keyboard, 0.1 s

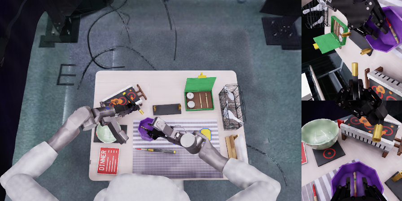R 0 1209 304, -71 58 40, 49 0 87, 24. L -60 1115 376, 72 60 35, -55 80 -25, 11. Camera 1281, 1 94 35, 100 -1 0

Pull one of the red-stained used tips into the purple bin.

L> x11
